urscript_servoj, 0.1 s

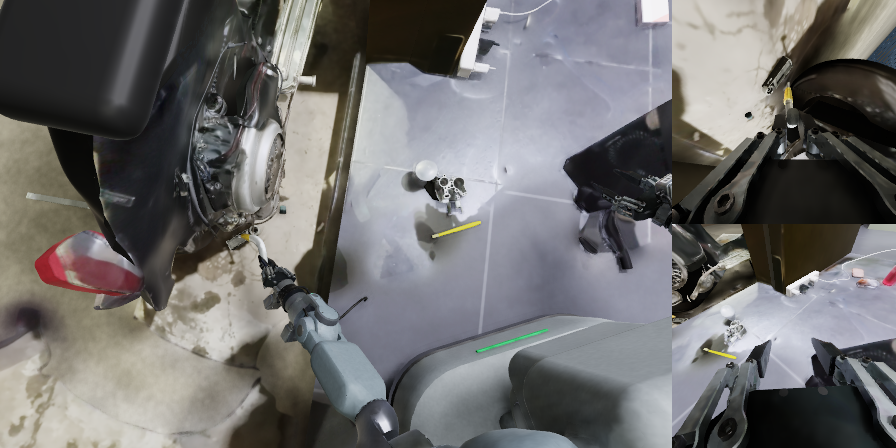R joints -43 3 -66 115 57 31 28, 301 -325 391, 78 22 -59, 28 -96 1, 59. L joints 72 -76 -39 -50 -147 6 13, 396 489 138, 77 34 -54, 17 70 69, 14. Camera 227 324 1284, 17 -5 -98, -30 -96 0
servoj([-0.7446, 0.0510, -1.1588, 2.0013, 0.9874, 0.5376, 0.4859]) # right
rq_move(107) # right
servoj([1.2576, -1.3198, -0.6733, -0.8693, -2.5738, 0.1100, 0.2190]) # left
rq_move(219) # left

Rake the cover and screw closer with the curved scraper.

rq_move(104) # right
servoj([1.1234, -1.3127, -0.6743, -0.7000, -2.5873, 0.1539, 0.2147]) # left
rq_move(254) # left
